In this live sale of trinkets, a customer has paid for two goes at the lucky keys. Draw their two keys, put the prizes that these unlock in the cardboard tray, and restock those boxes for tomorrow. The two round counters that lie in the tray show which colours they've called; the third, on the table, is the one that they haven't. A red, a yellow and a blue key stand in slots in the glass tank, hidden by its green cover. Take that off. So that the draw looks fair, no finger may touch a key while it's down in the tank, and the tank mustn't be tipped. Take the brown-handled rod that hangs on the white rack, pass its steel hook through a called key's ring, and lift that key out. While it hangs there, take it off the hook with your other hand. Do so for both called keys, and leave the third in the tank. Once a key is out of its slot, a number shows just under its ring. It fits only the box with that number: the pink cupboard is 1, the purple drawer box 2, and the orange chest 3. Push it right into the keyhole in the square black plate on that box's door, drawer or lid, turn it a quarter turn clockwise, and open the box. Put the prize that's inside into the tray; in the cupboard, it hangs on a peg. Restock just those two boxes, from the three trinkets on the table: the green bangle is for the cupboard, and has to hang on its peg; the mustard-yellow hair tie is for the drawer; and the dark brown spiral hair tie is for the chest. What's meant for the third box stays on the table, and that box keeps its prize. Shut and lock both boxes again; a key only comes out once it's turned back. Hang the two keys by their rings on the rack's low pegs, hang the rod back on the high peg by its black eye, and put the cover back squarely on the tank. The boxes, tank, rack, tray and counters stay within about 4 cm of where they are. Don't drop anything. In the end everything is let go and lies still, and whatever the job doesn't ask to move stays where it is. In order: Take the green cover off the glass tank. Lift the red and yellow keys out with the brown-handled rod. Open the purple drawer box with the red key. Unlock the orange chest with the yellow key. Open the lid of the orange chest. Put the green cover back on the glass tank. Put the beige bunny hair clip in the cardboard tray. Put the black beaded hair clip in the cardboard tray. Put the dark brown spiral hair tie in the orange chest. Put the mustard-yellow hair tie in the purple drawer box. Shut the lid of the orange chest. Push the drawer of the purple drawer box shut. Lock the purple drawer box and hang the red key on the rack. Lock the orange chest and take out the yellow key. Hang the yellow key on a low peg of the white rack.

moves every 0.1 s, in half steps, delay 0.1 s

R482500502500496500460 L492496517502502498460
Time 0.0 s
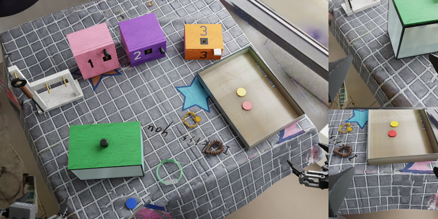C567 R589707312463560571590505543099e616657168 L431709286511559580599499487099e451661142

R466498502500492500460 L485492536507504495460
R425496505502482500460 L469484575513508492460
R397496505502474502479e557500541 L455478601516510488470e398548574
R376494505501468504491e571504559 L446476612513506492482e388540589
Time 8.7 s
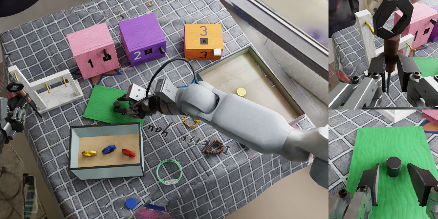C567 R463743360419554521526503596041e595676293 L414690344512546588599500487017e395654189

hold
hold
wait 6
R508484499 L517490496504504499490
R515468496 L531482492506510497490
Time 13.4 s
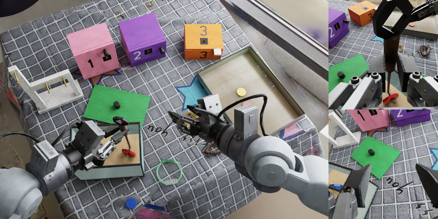C567 R510702339444556562583537542060e635675257 L479691321564547561570498428017e386638199

L500452500
L500444500
L502440500
L500438502
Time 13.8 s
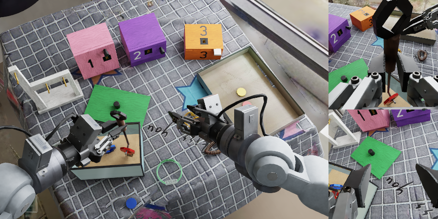C567 R510702339444556562583537542060e635675257 L478682321564547561570498429017e385631200

L493428505499500494490
L487420506497500490490
L477416509496500487490
L472414513494500485490
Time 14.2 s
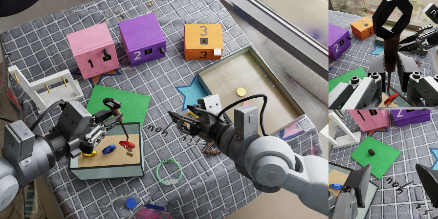C567 R510702339444556562583537542060e635675257 L477664321568543559569489428017e384615200

L472432515496498487490e510424497
L479450509497498492490e508450497
L490478503
L496494501
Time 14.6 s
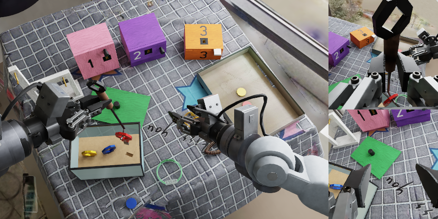C567 R510702339444556562583537542060e635675257 L473654323571540559568483429017e386602200

hold
hold
hold
L506502519500498496490
L513504538499496490490
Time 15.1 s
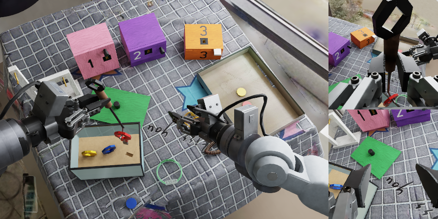C567 R510702339444556562583537542060e635675257 L473653324571540559568483429017e386601202

L520504563498492482490
L528508582498490480490
L529530578496490483490
L525538574496490481490
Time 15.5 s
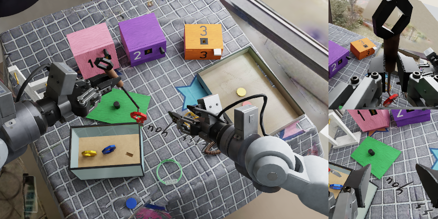C567 R510702339444556562583537542060e635675257 L479654337572530563569473433017e386595218

L522548565498492484490
L517558559498494488490
L514572548497494490490e514534584
L513578542499494490490e512548578
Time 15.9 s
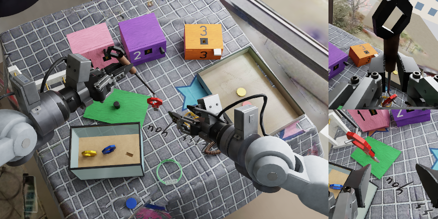C567 R510702339444556562583537542060e635675257 L483663350572523566569464437017e390593240

L508568531499494492490
L507550525499496494490
L504524517
L499508506
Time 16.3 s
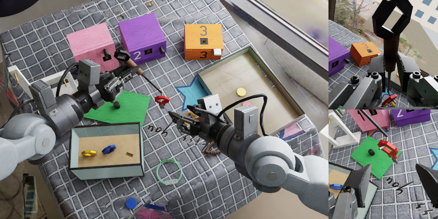C567 R510702339444556562583537542060e635675257 L485676356570520568569460440017e392600251

L500496502
hold
hold
hold
hold
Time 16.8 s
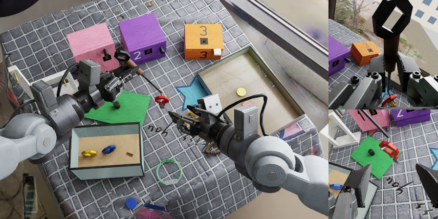C567 R510702339444556562583537542060e635675257 L485676356570520568569460440017e392601252

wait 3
R495504507485502506500
R490506515470506512500
R487504537455514523500
R482508544440518531500e462514548
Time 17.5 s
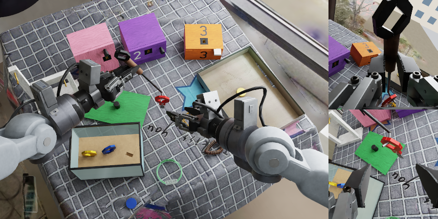C567 R508704339441561553581549533060e632676259 L485676356570519568569460440017e392601252

R485512553442520527500e463506554
R487514555449518522500
R477522539470510514500 Le493512491
R477528535489506505500 Le493514491
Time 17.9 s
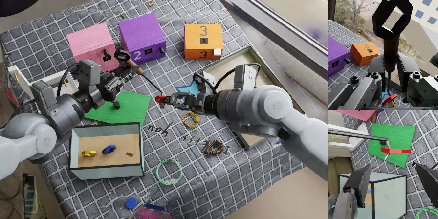C567 R504706346434567534571570500060e625679268 L486676356571519568569460440017e392601252

R474530517e485498522
R476526513e493492523
R489518509
R496508503
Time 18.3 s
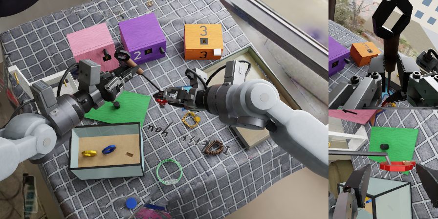C567 R499711350433567533570571496060e621679272 L485676356570519568569460440017e392602251

R498500502500500500470
R500500502500500500470
R500500502500500500479
R498502500500500500491
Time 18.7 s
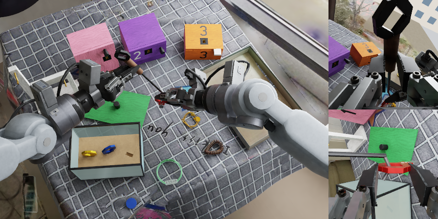C567 R499712350434567533570571496040e621679272 L485676356570519568569460440017e392602251

R498500500500500500491
R500500500500500500491
L502506500
L502512502
L503514508
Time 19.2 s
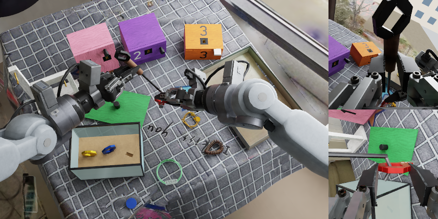C567 R499712350434567533570571496040e621679273 L486677356570519568569460440017e392603252

Re513486510 L504512515
Re515482512 L505506525
L504504533e506516519
L504502533e506516517
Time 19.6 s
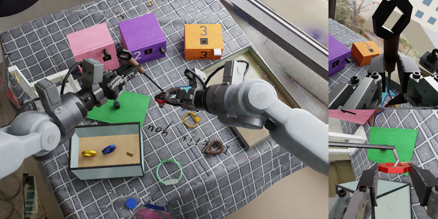C567 R499712351434567533570571496040e622678274 L487678361571519568569460440017e393604255

L503504529
L502502516
L499500506
hold
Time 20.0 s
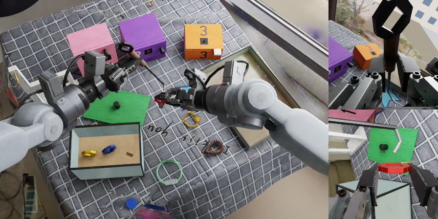C567 R499712350434567532570571496040e622677274 L487679364570519568569460440017e394606258

hold
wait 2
R499504508515488494490 L485492506
R498510516528478485490 L470484510
R499520528546462471490 L436466514501498504490
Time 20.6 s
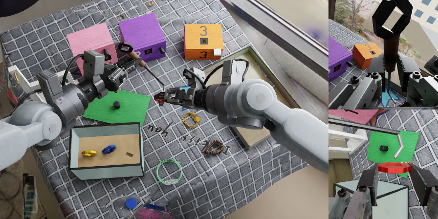C567 R498712352434567534572569506040e623676275 L486678364571520568569459440017e393605256

R497524538563448461490e511450554 L414456509501498508490
R499530542566446458490e512436562 L412466465503492521490
R501534540564444454490 L424480418502488532490
R497534538562444451490 L445488388498490532490
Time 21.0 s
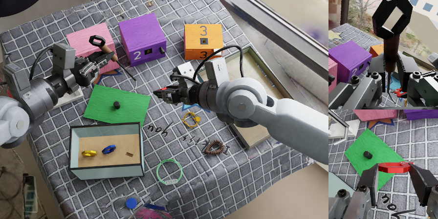C567 R497716360438567542574532558040e624667285 L468672361565528571576469443017e389603240

R499532540562444451490 L451480389502492532490e470554319
R499532540561444449490e484426566 L449482391502492532490e484622301
R499532542559446447490e474424567 L451480395502490531490
R497530542558444443490 L469496422503492521490
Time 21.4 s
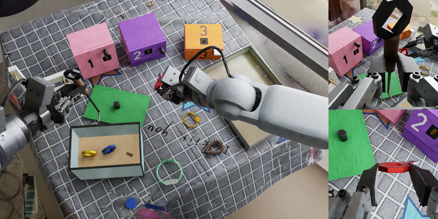C567 R497722370445567550538467586040e620652298 L452672335547546575586494450017e385619201

R497530542556444442490 L486508448506496513490
R496526546553448444490 L492542471503498508490
R500526546551452446490 L500566486e501490490
R493516541530470467490 L501564494e493476505
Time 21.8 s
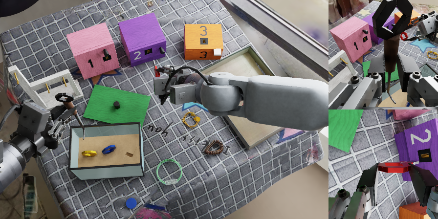C567 R496727378451567556490432573040e613642308 L450677329543546578587501452017e390638186

R491510541509490489490 L497556496
R494502530 L498530500
R499500512 L498512500
hold
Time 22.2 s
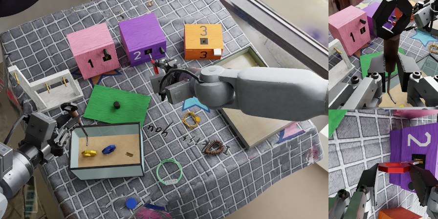C567 R495729384452566557478428565040e607638312 L450686328543547577588500452017e389635187

hold
hold
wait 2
R500502504502500500490
R499502508504500500490
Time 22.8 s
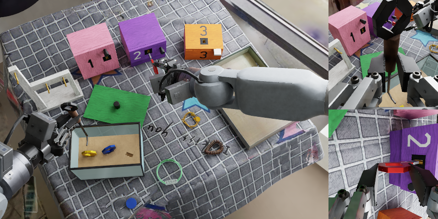C567 R495729384452566558477427565040e607638312 L449686328543547577588500452017e389635187

R499504506
R497504506
R497502508
R497502510
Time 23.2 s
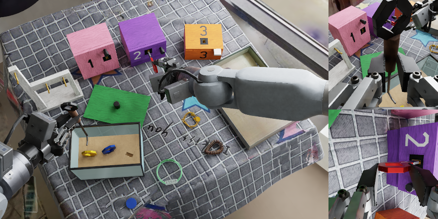C567 R494729386452565559477426564040e606638312 L449686328543547577588500452017e389635187

R497502512
R497500512
R497500512
R497498510
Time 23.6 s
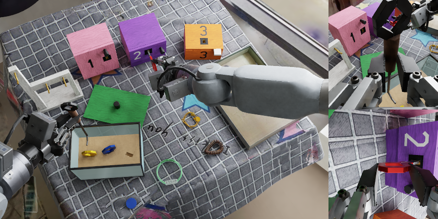C567 R493729388452565558477426564040e604639313 L449686328543547577588500452017e389635187

R497498510
R497498510
R497498512
R497498510
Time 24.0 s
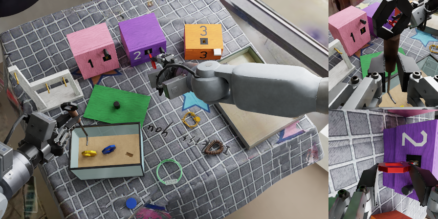C567 R493729390452565558477426563040e603639313 L449686328543547577588500452017e389635187

R497498510
R495498509
R497498510
R497498510
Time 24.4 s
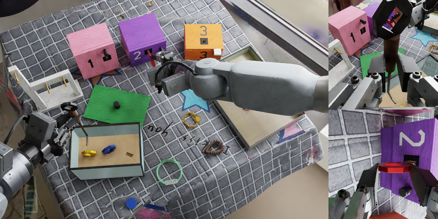C567 R492729392452565559477426563040e602639313 L449686328543547577588500452017e389635187

R497498510
R497498506
hold
R500500500
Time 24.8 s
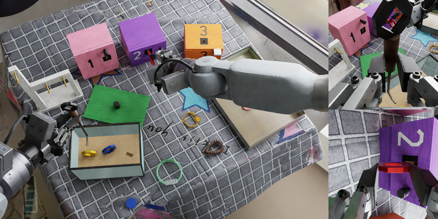C567 R492729392452565558477426564040e601639314 L449686328543547577588500452017e389635187

hold
R500498498
R502498498
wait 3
R500498502500500502504 L500516498
R500498504 L500530498
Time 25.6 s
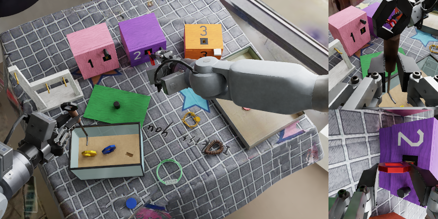C567 R492729392452565558477426564040e602639313 L450686328543547577588500452017e389634187

R500498504494504517500 L500544496
R500498502488504531500 L500546496
R500498502482506546500 L500530482
R500498502477508558500 L499512472
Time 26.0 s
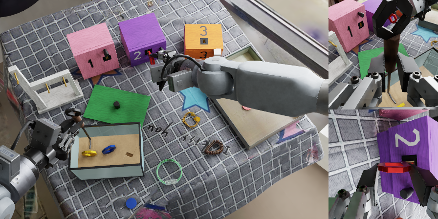C567 R492729392440559554494429570040e606644310 L449694327542547577588501452017e389633188

R501498504474510559500 L504500468
R503500504473512559500 L506494470
R503502506467514558500e503574458 L504484482
R505502507463514558500e493576457 L505474495
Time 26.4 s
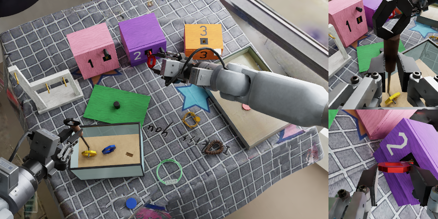C567 R491728392422539549527451583040e609656303 L449694322542547577588500452017e392638181

R505504507457516557490 L504466499
R505506505453514555490 L504464497
R505506505460508543504 L504454499
R505506505468506532500 L504444499
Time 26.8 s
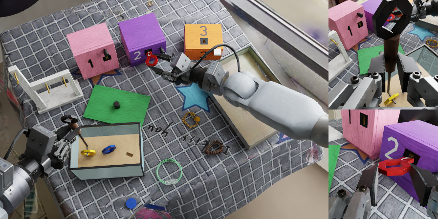C567 R491727392414523546545489589040e607666297 L450687322542547577588500452017e394639179

R503506504482504516490 L502438498
R503506504496502503490 L500436500
R503506504498500500504 L494426501503500492490
R504506502 L486418500502500486490
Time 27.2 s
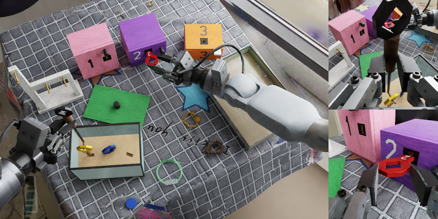C567 R491727392412518545546504589040e604670296 L450673321544546577588497452017e395641177

R504506502500502498490e499508494 L476412499502500484490e503498492
R504506502 L470410500504498482490e501490492
R504506502498502500504 L474434499502498486490
R504506502 L480452500501500490490
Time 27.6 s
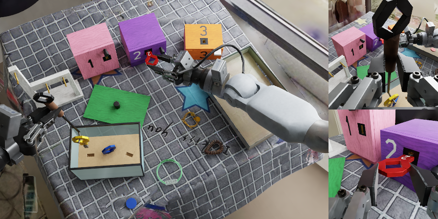C567 R491727392413518545546504589040e604670295 L445657321549540578587487452017e396641176

R504506502498502500490 L488474501
R504506502 L492490501e498488498
R504506502500500498504 Le498488498
R504506502
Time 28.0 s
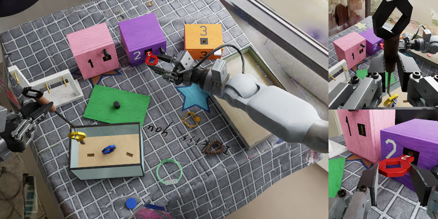C567 R491727392413518545546504588040e604670295 L444653321550538578586486452017e396641175

R504506502500500498490
R504506502
R504506502500502498504
R504506502
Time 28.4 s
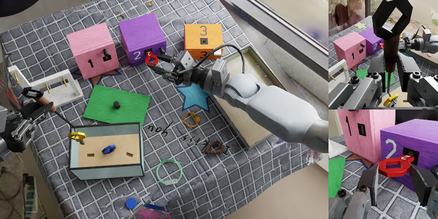C567 R491727392412518545546504589040e604670295 L444653321550538578586486452017e396641175

R504506502498500500490
R504506502
R504506502500502498504
R504506502
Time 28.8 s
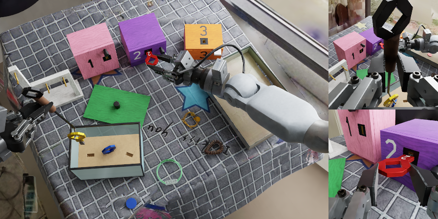C567 R491727392412517545546504589040e604670295 L444653321550538578586486452017e396640175

R504506502500500498490
R504506502
R506506503500500498504
R504506502
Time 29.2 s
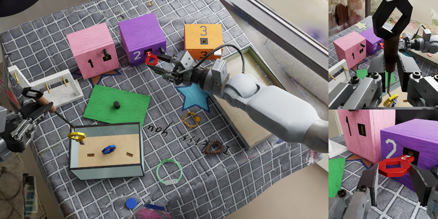C567 R491727392412517545546504589040e604671295 L444653321550538578586486452017e396640175

R504506502500502498490
R504504500496502501490
R504502500491502505490
R506502501489502509490
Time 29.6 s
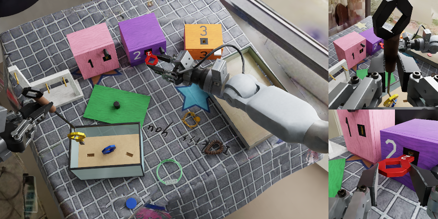C567 R491727392412517545547506588040e604671295 L444653321550538578586486452017e396640175

R506502501489502509490
R504502500494502503490
R504502502
R507502495
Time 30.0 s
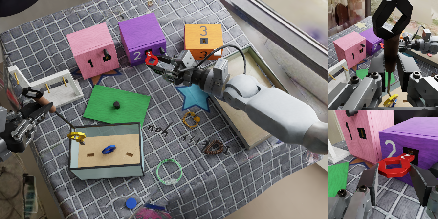C567 R491727392412516545547513587040e604672294 L444653321550538578586486452017e396640175

R510502487
R512502481
R512502481
R509502491
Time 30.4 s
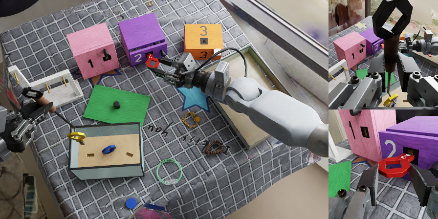C567 R492727389412516545547514587040e606672293 L444653321550538578586486452017e396640175

R506502499
R504502500
R504502500
R506502501
R504502500
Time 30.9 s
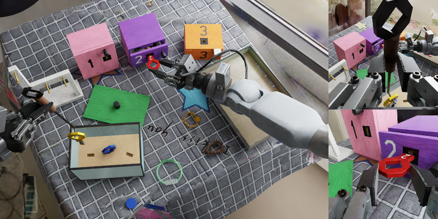C567 R492727388412516545547514587040e608672292 L444653321550538578586486452017e396640175

R504502502
R504502502
R504502502
R504502502
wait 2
R508500485
R514500467
R516500452
R517500442 Le494474497
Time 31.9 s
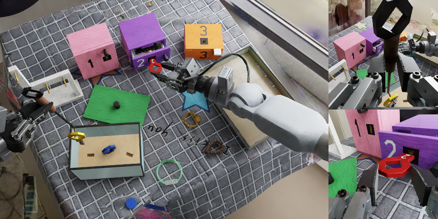C567 R494727384412516545547513587040e612671290 L444653321550538578586486452017e395640176

R514498437 L514502514498496502490e485462510
R511498441 L527504526498494502490
R508498453e528506471 L557502541498492502490
R503498460e519506474 L571504557496486503490
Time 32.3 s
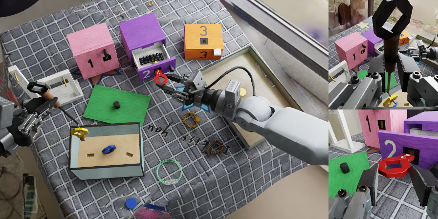C567 R499727373412517545548513587040e620671284 L447654327544540580590486458017e391632183

R497498477 L585500559496488503490
R494498487 L583502559496488503490
R493498491500498502519 L579504560496488503490
R493498493500498502519 L579506558496488503490
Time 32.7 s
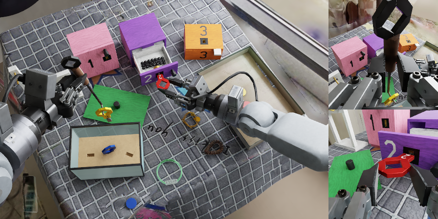C567 R500727371413517546548513587041e623671281 L461653339535543583594487467017e384617204

R504490484500498502515 L577510560494488503490
R515478476500498502505 L577508562496488501490
R534468472503502492500 L572504565496486501490
R544458469506508483500 L574508566494484501490
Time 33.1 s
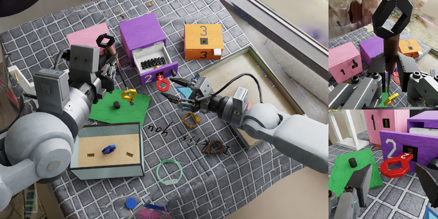C567 R505726368414519547550511586058e629667279 L478655353524547585597489479017e390597240

R547448465514516467500 L574502568498484502490
R543446461518522456500 L574506566496486501490
R527438463520522454500e542464473 L573510563496486501490
R515434474520522452500e516488486 L571512565496484501490
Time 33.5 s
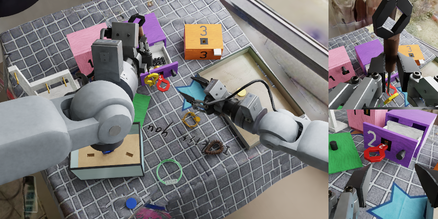C567 R518719366431536563563487577058e640658274 L491655365515550586599491488017e404590264

R506438485520524454500 L568522557496484500490
R501438492520524454500 L564524554496484500490e584522585
R491442495520524454500 L561538546494486499490
R490444497520524452500 L561542544496486500490
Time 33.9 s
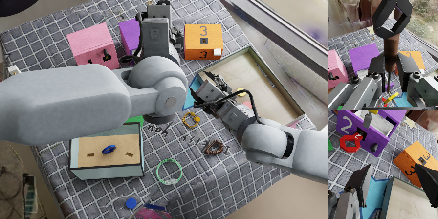C567 R525710366464547581565451558058e637657278 L504659377504552585600494499017e422590283

R486460496515518464500 L558548539496486500490
R500464504515512462500e420380645 L560550538494486497490
R492482499509502479500e450424578 L547544530494486497490
R490494499503498494500 L537534523496490498490
